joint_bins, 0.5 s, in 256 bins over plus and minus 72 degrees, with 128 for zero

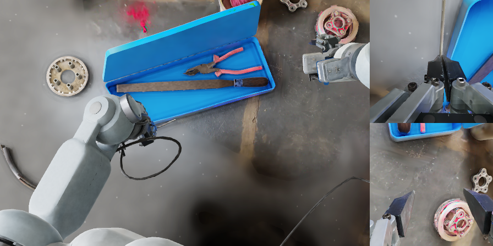R joints -9 65 -46 55 -21 10 -47, 611 -95 141, 24 34 -91, 77 51 39, 60. L joints 79 -79 -28 -102 -129 -46 -64, 313 191 82, 19 -19 -96, 68 73 -1, 2. Camera 127 33 1430, 17 7 -98, 38 -92 0

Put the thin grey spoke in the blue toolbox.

128 128 128 128 128 128 128 151 111 123 122 154 131 140 130 0
